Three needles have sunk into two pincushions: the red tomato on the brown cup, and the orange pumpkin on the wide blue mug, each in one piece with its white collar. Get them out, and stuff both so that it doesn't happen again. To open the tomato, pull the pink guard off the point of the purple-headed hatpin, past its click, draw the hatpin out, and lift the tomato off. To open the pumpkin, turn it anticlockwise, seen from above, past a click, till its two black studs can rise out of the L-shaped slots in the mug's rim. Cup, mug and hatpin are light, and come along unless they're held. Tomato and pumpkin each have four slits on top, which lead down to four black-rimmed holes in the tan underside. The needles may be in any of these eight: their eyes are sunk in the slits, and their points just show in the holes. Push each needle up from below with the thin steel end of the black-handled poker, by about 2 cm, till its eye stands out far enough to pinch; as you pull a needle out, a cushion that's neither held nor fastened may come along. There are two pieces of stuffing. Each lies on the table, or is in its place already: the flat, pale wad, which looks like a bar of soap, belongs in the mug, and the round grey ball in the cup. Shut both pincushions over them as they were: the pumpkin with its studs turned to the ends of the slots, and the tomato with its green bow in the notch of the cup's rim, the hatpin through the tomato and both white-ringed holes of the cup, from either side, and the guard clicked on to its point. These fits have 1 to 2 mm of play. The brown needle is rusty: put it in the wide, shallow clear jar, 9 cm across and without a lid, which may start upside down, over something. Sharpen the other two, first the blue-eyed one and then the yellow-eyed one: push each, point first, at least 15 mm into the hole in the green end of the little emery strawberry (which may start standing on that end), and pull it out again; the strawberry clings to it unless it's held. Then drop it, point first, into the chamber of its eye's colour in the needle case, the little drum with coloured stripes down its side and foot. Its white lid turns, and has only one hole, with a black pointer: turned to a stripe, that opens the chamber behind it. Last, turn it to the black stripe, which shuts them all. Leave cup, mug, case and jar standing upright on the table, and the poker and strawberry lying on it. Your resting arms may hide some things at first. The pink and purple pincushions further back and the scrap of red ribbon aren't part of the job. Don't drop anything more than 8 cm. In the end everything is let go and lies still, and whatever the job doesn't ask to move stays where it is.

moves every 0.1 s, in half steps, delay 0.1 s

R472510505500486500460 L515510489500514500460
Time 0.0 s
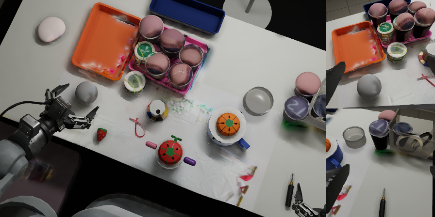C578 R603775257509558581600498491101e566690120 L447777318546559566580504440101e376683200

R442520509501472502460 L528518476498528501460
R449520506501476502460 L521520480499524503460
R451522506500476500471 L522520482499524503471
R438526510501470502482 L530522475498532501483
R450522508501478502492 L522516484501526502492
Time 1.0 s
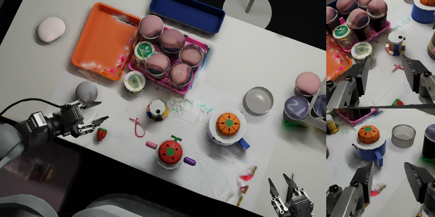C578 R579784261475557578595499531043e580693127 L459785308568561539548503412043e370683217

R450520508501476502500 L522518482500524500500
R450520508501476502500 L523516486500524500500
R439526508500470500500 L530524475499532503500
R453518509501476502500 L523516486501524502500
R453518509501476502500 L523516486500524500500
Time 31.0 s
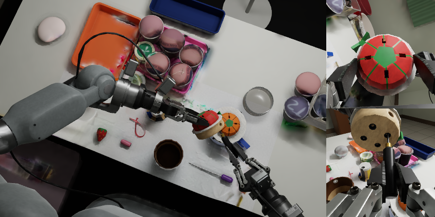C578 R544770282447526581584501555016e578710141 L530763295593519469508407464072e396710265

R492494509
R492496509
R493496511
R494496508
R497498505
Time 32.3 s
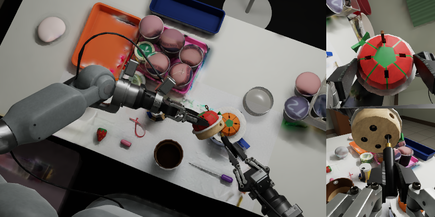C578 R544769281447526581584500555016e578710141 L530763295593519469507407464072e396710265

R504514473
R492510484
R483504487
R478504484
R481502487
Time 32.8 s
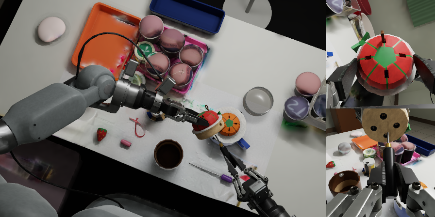C578 R543773275447526581584500555016e577708137 L530763295593519469507407464072e396710265

R485502488
R491500491
R490500495
R486500496
R484500495
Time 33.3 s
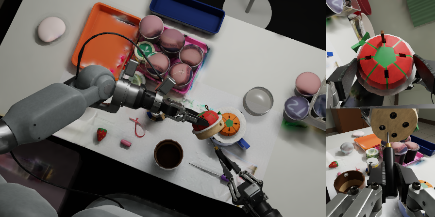C578 R540773273447526581584500555016e575707136 L530763295593519469507407464072e396710265

R488502496
R495500497
hold
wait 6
R497496505
R495492510
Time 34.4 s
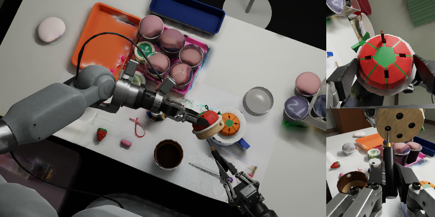C578 R537773273447526581584501555016e574707135 L530763295593519469507407464072e396710265

R493492511
R494494506
R494496506
R496496506
R496496506
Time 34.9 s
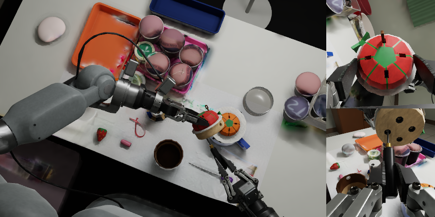C578 R537772274447526581584500555016e574707136 L530763295593519469507407464072e396710265

R496498506
R492496509
R491494511
R492494509
R496496506
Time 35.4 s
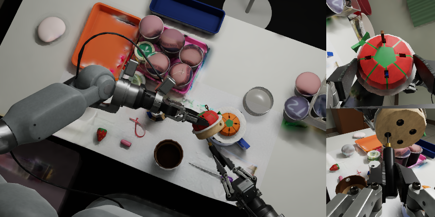C578 R536771276447527581584501555016e573708136 L530763295593519469508407464072e396710265

R497498503
hold
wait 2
R496496506
R492494509
R494494508
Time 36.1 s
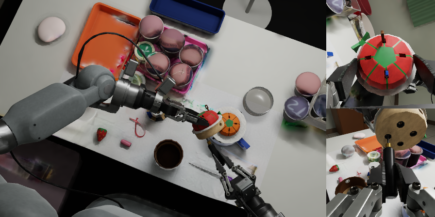C578 R535771277447526581584501555016e573709137 L530763295593519469508407464072e396710265

R494494508
R493494511
R493494511
R496496506
hold
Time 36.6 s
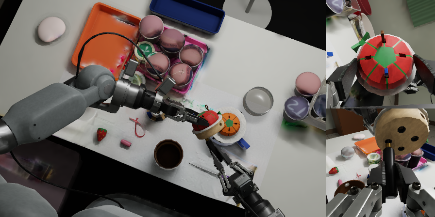C578 R534770279447526581584501555016e573710138 L530763295593519469507407464072e396710265

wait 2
R509506484
R521512468
R536526456497504499490 Le496482525
R542534456496508499490 Le494476532
R551540462492512501490 L497504499
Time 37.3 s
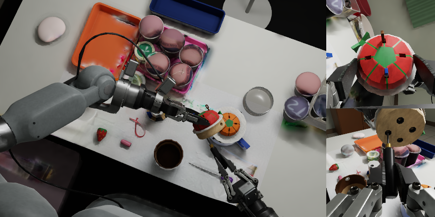C578 R538772273448526582584500553016e573707135 L530763295593519470507407464072e395708267

R557544468491516499490 L501500496
R554542473491518497490 L477516506505494509490e476470510
R549540475491518499490 L454534513513488519490e455450504
R536528482493512498490 L455532504512492517490
R539528483493512498490 L460526501511492515490
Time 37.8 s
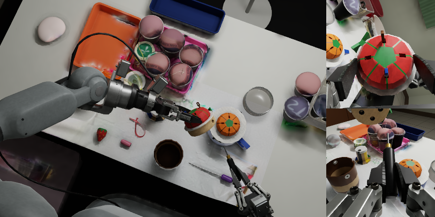C578 R549781267460532586591503542016e571704131 L524768298593529477518411459072e389701269

R546532485493514498490 L451536506513488521490
R537530485494512500490 L458526508509490516490
R539530485494512500490 L460524505511490515490
R545534483493514498490 L451534510515486520490e469462489
R539530483493512498490 L457528504509490516490e477468493
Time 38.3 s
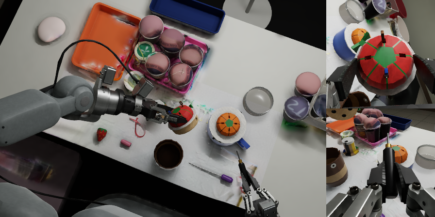C578 R558787264469536588595503532016e569703130 L512777302588547491537421452072e382694265

R537530484494512500490 L462528500509492516490
R545534483493514498490 L452538508513488521490
R539530485493512498490 L459530503509490516490
R539530485493512498490 L460530501509490516490
R545534483494514500490 L452538508515486520490
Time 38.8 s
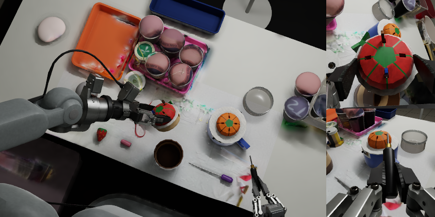C578 R566794261478540589597504523016e567703129 L502785304580559504553432449072e377687263

R537530485494512500490 L459530503512490517490
R540530487493514498490 L461530498509492516490
R546534485493516498490 L453538509513488521490
R537530485495512497490 L458534501509490516490
R540530487495512497490 L462532500509490516490
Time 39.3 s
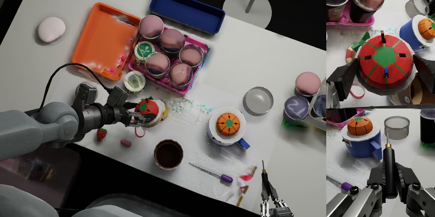C578 R576802258489545588599504510016e564705130 L488795309566572523571451448072e374684260

R544534485493514498490 L450540508513486521490
R537530485494512500490 L465532501509490516490e500512481
R538530487494512500490 L465534497509490516490e501518478
R546536485493514498490 L455538511515486520490
R540530487496512499490 L463534504509490516490
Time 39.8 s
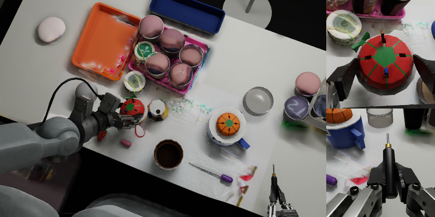C578 R585809255499550587600503500016e562707131 L477804312549578538583471452072e374687257

R537530485494512500490 L463538502509490516490
R544534485493514498490 L451544510513486521490
R538530487493512498490 L464540499509488516490
R535536486494514500490 L474534498508492512490
R536538488494514500490 L475532502508492512490
